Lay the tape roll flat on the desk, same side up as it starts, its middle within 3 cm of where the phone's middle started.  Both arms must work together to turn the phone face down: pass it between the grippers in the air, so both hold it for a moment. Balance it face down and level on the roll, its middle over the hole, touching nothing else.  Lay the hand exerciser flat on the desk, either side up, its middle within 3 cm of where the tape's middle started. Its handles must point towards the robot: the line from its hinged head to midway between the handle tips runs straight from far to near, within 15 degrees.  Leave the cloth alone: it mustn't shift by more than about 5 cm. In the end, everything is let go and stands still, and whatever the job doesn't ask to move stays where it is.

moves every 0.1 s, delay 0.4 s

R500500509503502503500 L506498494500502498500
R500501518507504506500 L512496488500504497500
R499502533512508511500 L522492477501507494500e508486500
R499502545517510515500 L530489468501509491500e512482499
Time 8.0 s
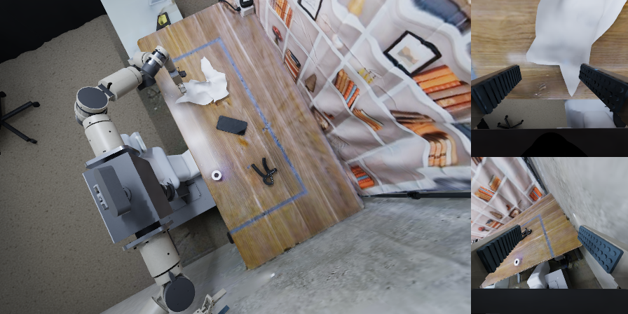C584 R496717140572557540515543411076e402712078 L426790375500600499548500412076e382753389

R499503552519512517500 L536488465502509491500
R499503558520513519500e492451544 L542490461501510491500
R497507559520513519500e494456547 L545495461501512489500
R496509558521514519500 L547499463502514487500
R493512556519514522500 L549504465502516485500
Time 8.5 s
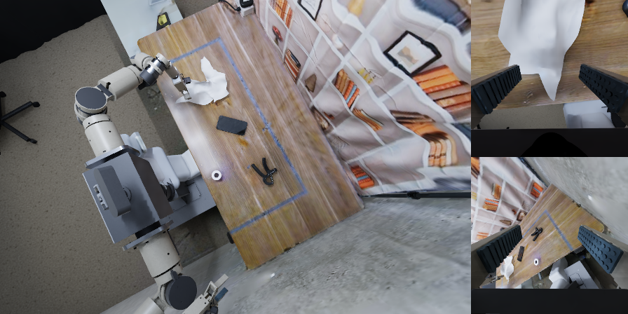C584 R496717158566561545493564423076e399698086 L438786364510599500538496408076e387749387

R490516554517515526500 L549508467502517485500
R488519554516516527500 L548509468502515487500
R486521553516515527500 L549509468501514487500e511522476
R486521552516515527500 L548509469501514487500e510524475
R486520551516516527500e517482539 L545510469501513488500
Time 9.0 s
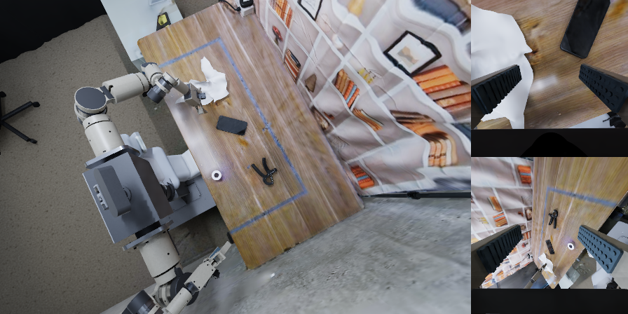C584 R492721190553566554448575459076e398677109 L464785345535594498511493401076e399752377

R487517553516513525500e522483533 L537508475501511491500
R489514554517510522500 L530507480501509493500
R490510556517504516500 L521505486501506495500e504511484
R490506558517499511500 L512504491501503497500e503512485
R491502558517498510500 L506502494
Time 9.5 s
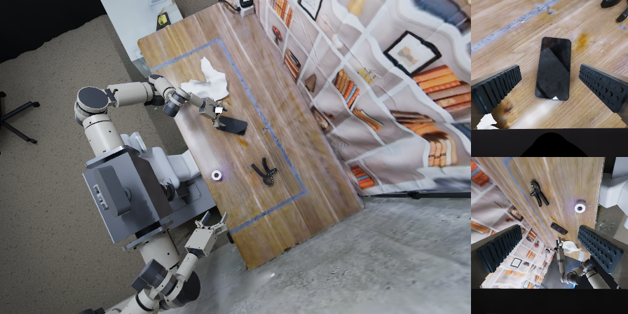C584 R484731219534570563410543500076e408664130 L491789329555583489484497401076e404761367

R492501556517498511500 L501501498
R493500547514498510500
R493500538512498508500
R495500526508498505500e566517510 Le500506494
R496501516505499505500 Le500507493
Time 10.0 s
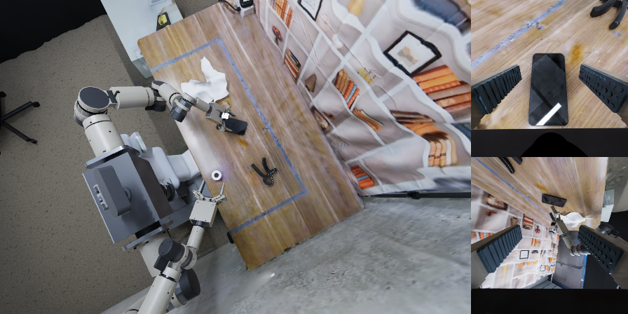C584 R479734251520553583402515514076e436655139 L499791324560579486476500403076e405764362

R499500508503500502500
R499501502
hold
hold
hold
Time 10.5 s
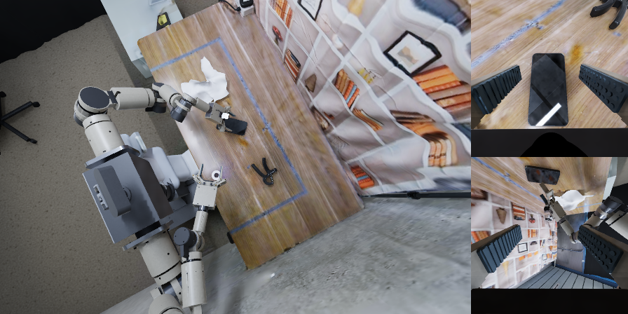C584 R477733266513540591401502513076e472660144 L499791323560579485476500403076e406766360

hold
hold
hold
R504501505503503503500 L508502499500500500494
R509502509507506506500 L515504497499501500494
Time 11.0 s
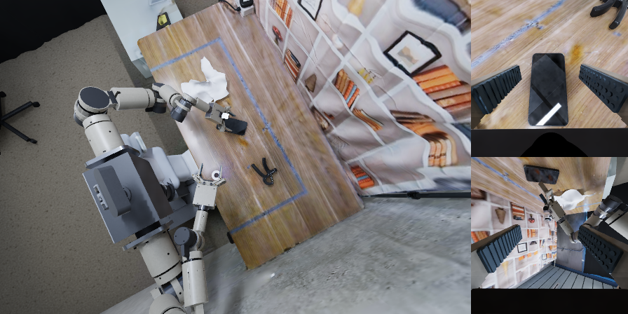C584 R477733267512540591401502512076e476662146 L499791323560579486476500403076e406765360

R514506517513510511500 L526508494499501500483
R519508523518514515500 L535512492500500500485
R511520523519514520500 L535512492500500500476
R503531522519514522500 L533511492500501500484
R486545515512502527500e525563538 L524513494500501500488
R472555508506490530500e526556507 L516515496
R470553502504490527500 L508514498
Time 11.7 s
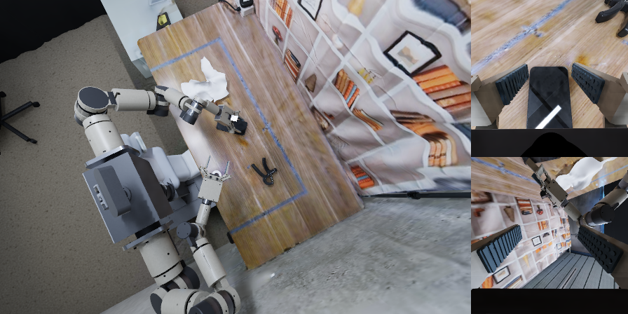C584 R485735275525521595407479529076e496679157 L512796321559579484475499403057e410762354

R465551500503491525500 L501512499
R458545499503491527500 L499507500
R453539498503490529500 L500502500
R448531497503490529500
R445526496503491529500
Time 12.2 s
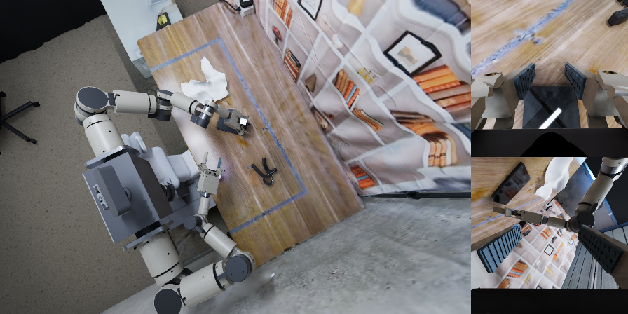C584 R474759281512515598429432519076e510714171 L521803319559579484474499403043e415759348

R444522496504491529500
R446521495503491529500
R458526497502494521495e477554492
R469529499501497513495
R478535499500498507489
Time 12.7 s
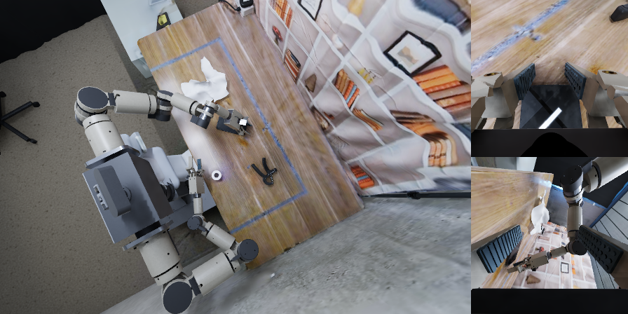C584 R446776279486509599472404504076e510749169 L521804319559579484474499403043e414760348

R487541500500499502491
R492541501499500500487
R494538501499500500492
R496526501500500501493
R498517501
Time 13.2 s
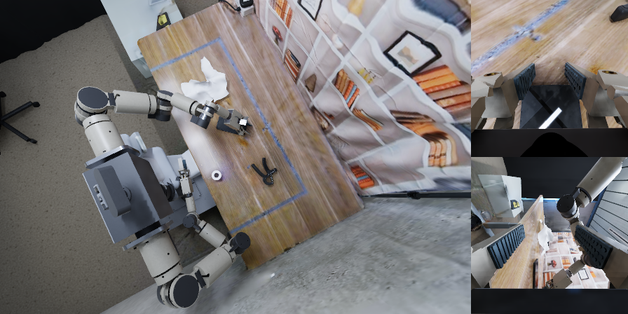C584 R428792278477500597500400500068e498776165 L521804319559579484474499403043e414760348

R499508501
R500502500
hold
hold
L500501500
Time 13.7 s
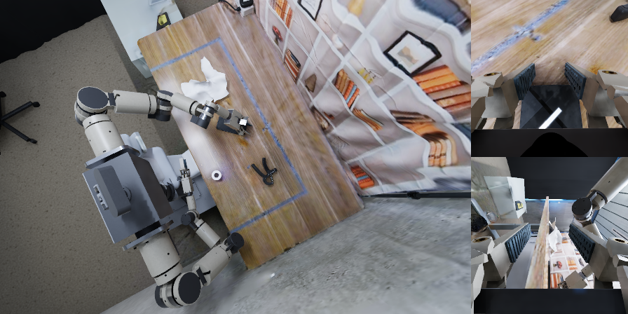C584 R426807278477501597500400501056e490786160 L521804319559579484474499403043e414760348

L500502500
L500503500
L500503500
L500502500
L500502500
L499503500
L499503500
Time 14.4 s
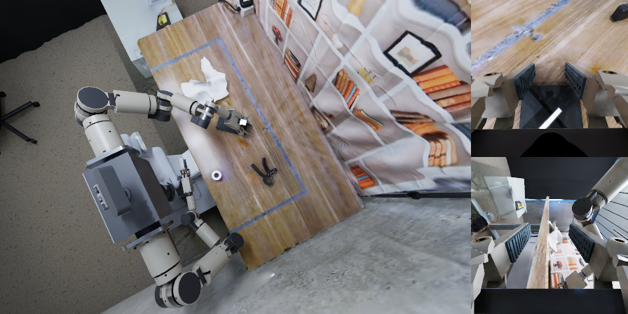C584 R426807279477501597500400501056e490786160 L521804319559579484474499403043e414760348

L500503500
L500503500
L500503500
L500502500
L500502500
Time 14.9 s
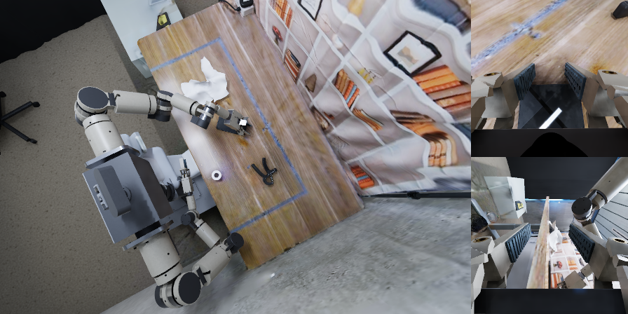C584 R426807279477501597500400501056e490786160 L521805319559579484474499403043e414761348

L500502500
L500503500
L500503500
L499502500
L500500500
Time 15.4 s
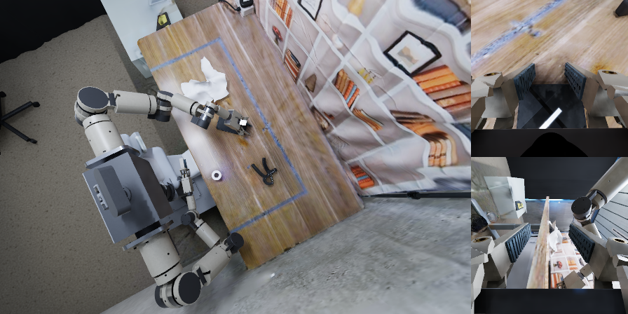C584 R426807279477501597500400501056e490786160 L521806319559579484474499403043e414761348

hold
L499500500
L498499500
hold
hold
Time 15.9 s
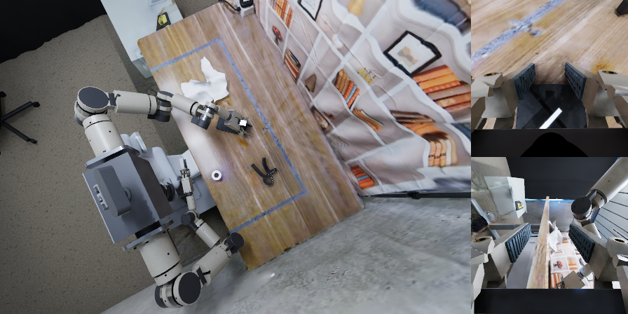C584 R426807279477501597500400501056e490786160 L521807319559579484474499403042e414761348

L494498502
L489496503
L484498507502496503500
L480501511502492507500
L469501516502487512500
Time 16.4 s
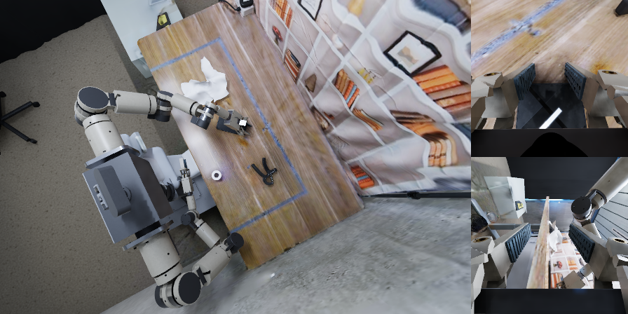C584 R426807279477501597500400501056e490786160 L520806319559579484474499403042e413762348

L459500520503482517500
L455499518501481518500
L453499515500481518500
L452500511499481518500
L451500507497481518500
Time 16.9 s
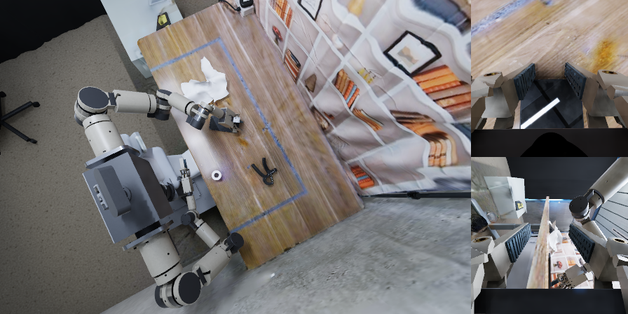C584 R426807279477501597500400501056e490786160 L507807325548588495491500400042e413762350

L450500503495482518500
L450500499494483517500
L451500495493483517500
L450500492492483517500
L456499490492485515500
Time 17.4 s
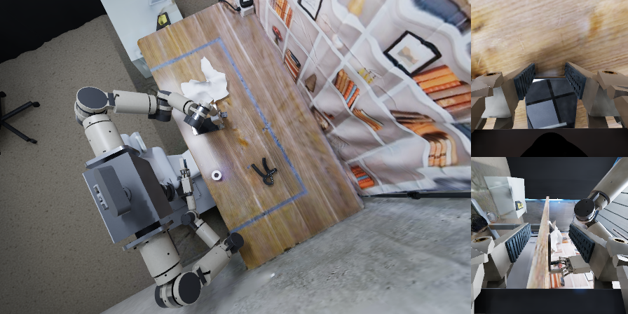C584 R426807279477501597500400501056e490786160 L480807331514599504528500404042e415758347

L462499489492487512500e493507511
L474499492494491508500e493503517
L484500498497494505500
L492500498499497503500
Le499498504
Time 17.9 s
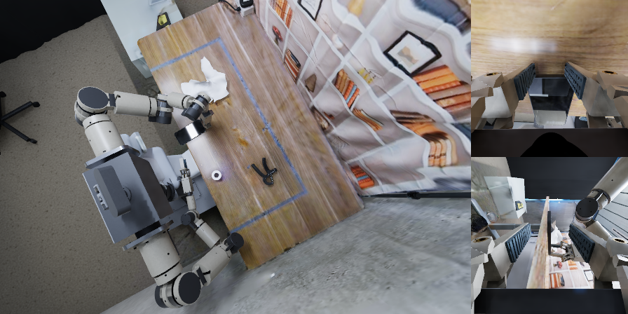C584 R426807279477501597500400501056e490786160 L454807327484598489556500417042e414762345

Le499498505
hold
hold
hold
hold
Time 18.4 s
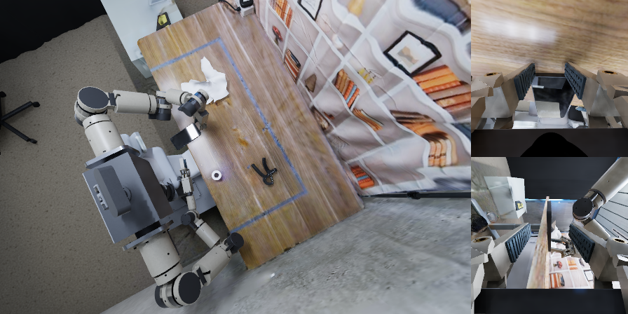C584 R426807279477501597500400501056e490786160 L448807325478596483562500422042e412763350

hold
R498500510 L502490502
R497500520 L504481503
R496499528 L510469495
R496499532501500499500 L514460486e514457501
R495498530 L513473481498513492504e507472506
R494499527 L510490481497526485500
R495499521 L510498470496531484508
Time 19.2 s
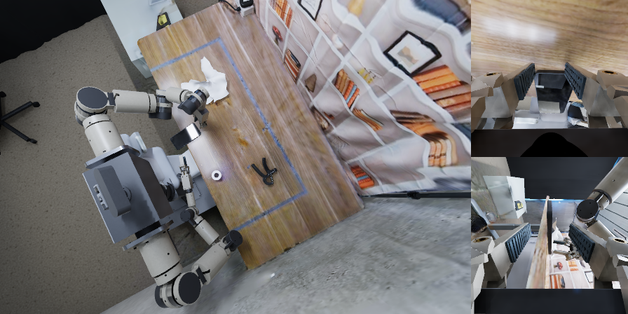C584 R425807284477501597500400501056e488787164 L449801326478596483562501422042e414759350

R496499516 L512500461496533484507
R498500509500500500460 L513500457495533483510e502503492
R500500502500500500460 L514499455495533483507e502503491
R500500500500500500460 L514499455496533483509
R500500500500500500475 L514499454496533483506
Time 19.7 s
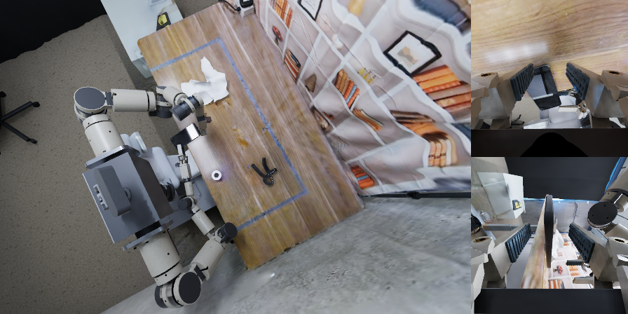C584 R423807298477500597499400500056e481786174 L456792312492598484526487404048e417751349

R500500500500500500490 L514499454496533484510
R500500500500500500490 L514499454496533484507
R500500500500500500490 L513499456495532483510e500510484
L512499456495531484507e500511484
L510500462496526487508
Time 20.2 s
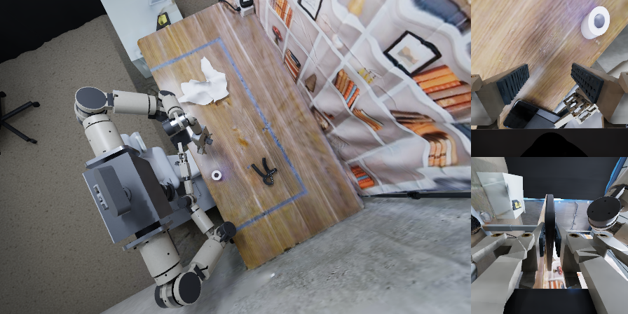C584 R422807300477500597500400500011e480786175 L464791288512596474458481411060e418753343

L509500470497521489505
Re497504496 L506500479498515492500
Re497504496 L503500487499509495500
L501500494500504498500
hold
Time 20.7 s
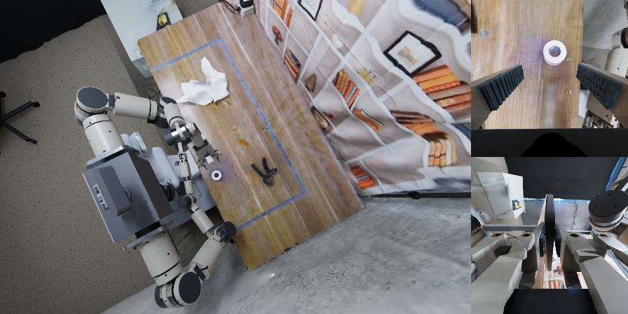C584 R422807300477500597500400500011e480786175 L472790266520588458414495449072e419756337

hold
hold
hold
hold
hold
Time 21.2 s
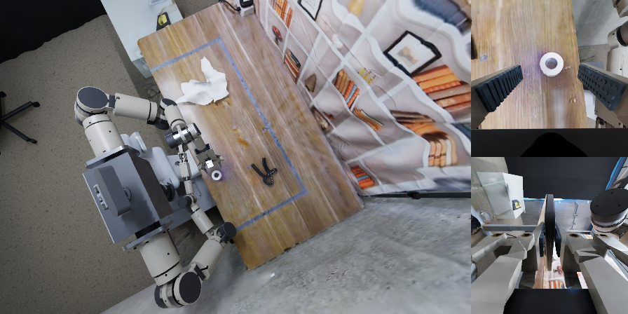C584 R422807300477500597500400500011e479787174 L473790261520587454409500460073e419756335

L501508496
L502516493
L502523490
L502527488500501501500
L501524490
L501520492e495514490
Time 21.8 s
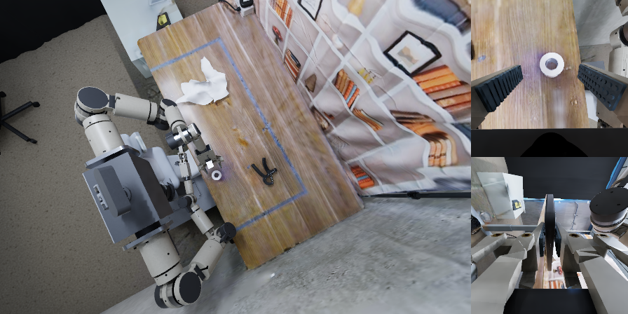C584 R422807300477500597500400500011e479787174 L473793260521587454408501460073e419757334

L501516494e494514490
L501513495
L501507498499500500464
L500502500500500500464
L500500500500500500472
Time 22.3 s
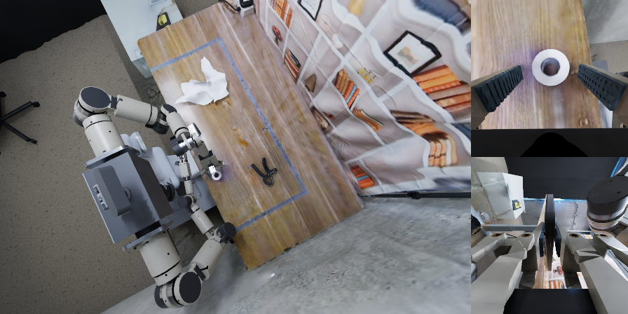C584 R422807300477500597500400500011e479787174 L475804255520587454408500461073e417763330

L500500500500500500486
L500500500500500500486
L500500500500500500486
hold
hold
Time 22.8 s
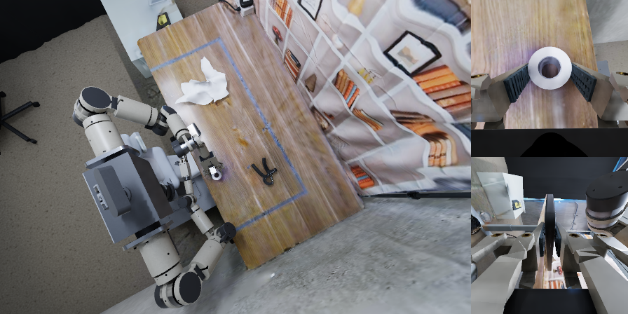C584 R422807300477500597500400500011e479787174 L475807254520587454408500461053e416765329

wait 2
L500491500
L500482500
L503471509
L507463518500499500490
L514476535500488500490
L519492549500478500490
L520500556500478500490
L520501558500481500490
L520501558500481500490
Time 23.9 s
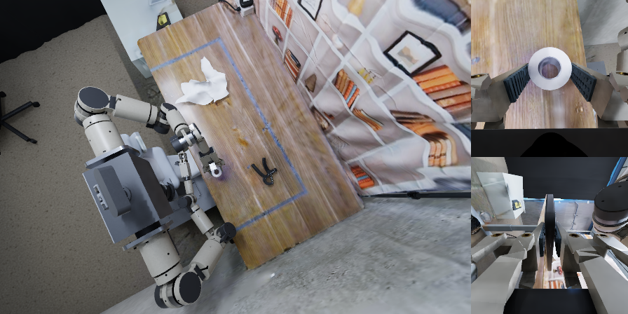C584 R422807300477500597500400500011e479787174 L477795260521587455410500457053e418759332

L520501558500481500490
L520501558500481500490
L521501559500481500490
L518502552500480500490
L516502546501479500490
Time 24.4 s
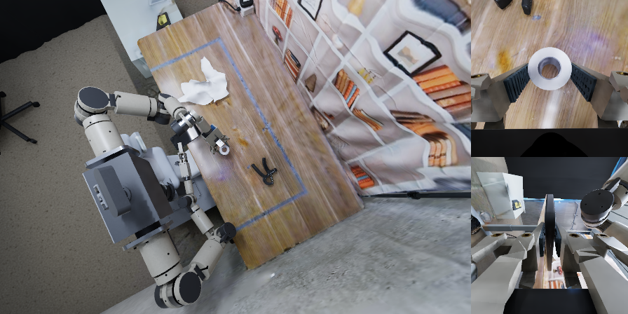C584 R422807300477500597500400500011e479787174 L487794291537587466433499426053e414762345

L511513534501489500490
L508524523
L503524512
L500520503
R501490500 L500516500
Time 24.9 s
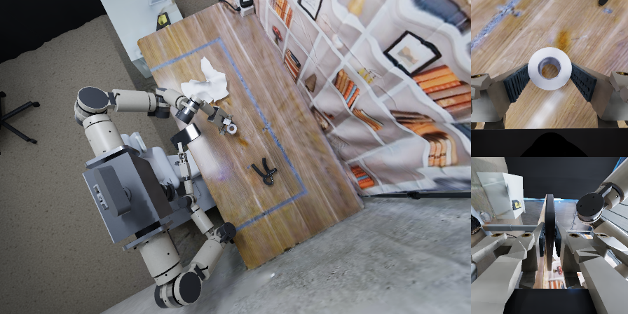C584 R422807300477500597500400500011e479787174 L497796318546587482463500407053e411762352

R502481500e511491502 L499512500
R509469496e524481503 L499506500500500500523
R516459491 L500502500500500500523
R524461484500500486490 L500500500500500500519
R530468480501499472490 L500500500500500500506
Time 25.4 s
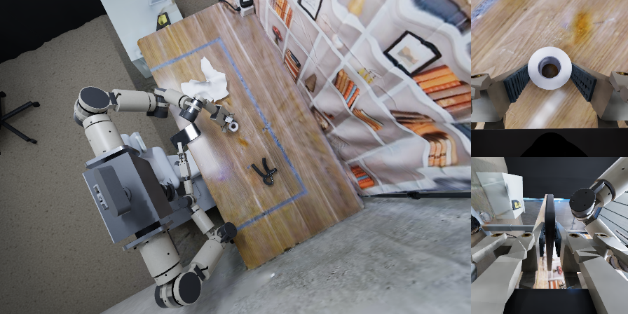C584 R423804299477500597500400500011e482784175 L498806323546587482464500407053e408767354

R535469475502499468490
R540468471502499467490
R541470472501499466490 L498490501
R542471475502500465490 L496480502
R545477484502498464490 L492463504
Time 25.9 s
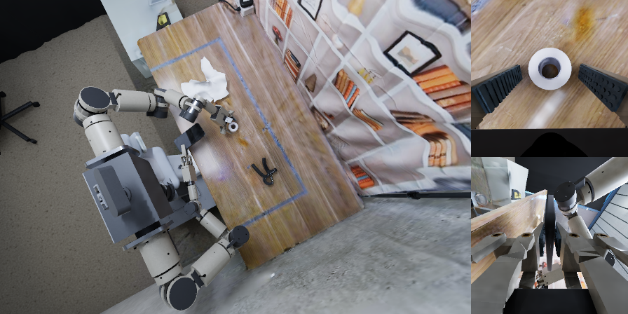C584 R435785292477505597474404499011e501761177 L498807323546587482464500407074e408767354

R548482492501496464490 L489449505
R552489503502496463490 L485448505502508495496
R554495512502496463490e497468489 L481451506504517490500
R548498516501496464490 L475449509505522488490
R543498518502495465490 L471445510506525486492
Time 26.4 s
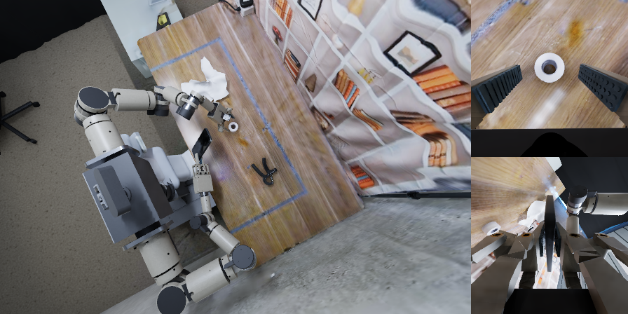C584 R457771280481515597420440494011e512722171 L495795324546587482463500407074e409763357

R538500524502494466490 L470443511506525485488
R536500528502494467490 L469443511506525486491
R527500525501494472490 L469444510506525486488
R520501522501495477490 L470444510506524486492
R513500515501496485490 L475452509505520488490
